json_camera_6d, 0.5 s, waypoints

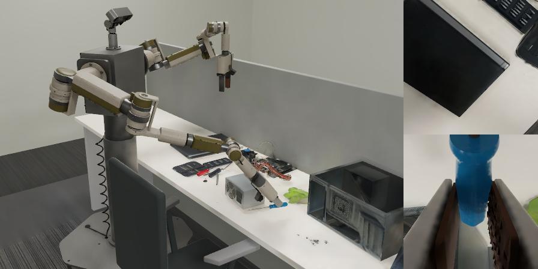R 303 270 1705, 61 66 45, -30 -33 90, 15. L 117 -242 2183, 0 94 33, -37 31 -88, 84. Camera 907, 0 -94 -34
{"right": {"position": [0.303, 0.270, 1.705], "rotation": [-0.733, 0.680, -0.002, -0.305, -0.326, 0.895], "gripper": 0.015}, "left": {"position": [0.117, -0.242, 2.183], "rotation": [0.930, 0.123, -0.346, -0.368, 0.311, -0.876], "gripper": 0.084}}

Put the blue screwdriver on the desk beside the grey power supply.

{"right": {"position": [0.300, 0.311, 1.723], "rotation": [-0.741, 0.671, 0.001, -0.299, -0.331, 0.895], "gripper": 0.000}, "left": {"position": [0.117, -0.242, 2.183], "rotation": [0.930, 0.122, -0.347, -0.367, 0.312, -0.876], "gripper": 0.084}}
